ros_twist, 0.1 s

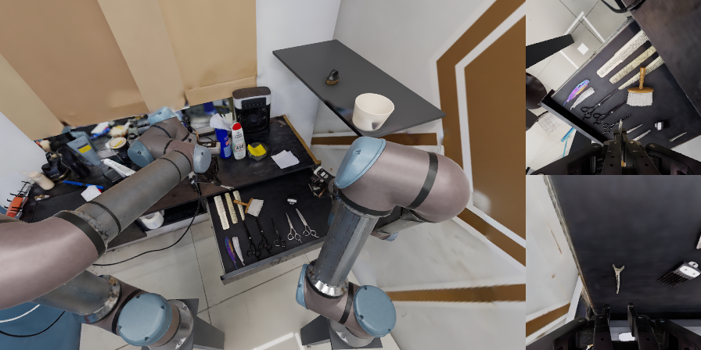R 544 -287 45, 62 17 -77, -26 96 0, 26. L 437 153 228, -20 -46 -87, 92 -40 0, 3. Camera -88 -5 921, 62 -2 -78, -3 -100 0

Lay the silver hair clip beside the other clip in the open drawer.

right_twist: {linear: {x: 0.000, y: 0.000, z: 0.000}, angular: {x: 0.00, y: 0.00, z: 0.00}}
right_gripper: {position: 0.026}
left_twist: {linear: {x: 0.000, y: 0.000, z: 0.000}, angular: {x: 0.00, y: 0.00, z: 0.00}}
left_gripper: {position: 0.000}
